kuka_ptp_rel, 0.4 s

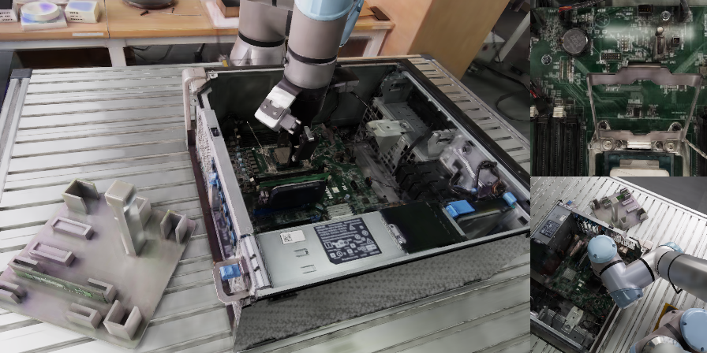R joints 59 -95 146 -141 -89 59, 330 -39 41, -1 0 -100, 100 0 -1, 54. Camera 760 -284 489, -62 30 -73, 30 95 13

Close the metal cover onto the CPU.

PTP_REL {A1 0.04, A2 -3.61, A3 -1.29, A4 4.70, A5 -0.07, A6 0.04}
GRIP(17.8)
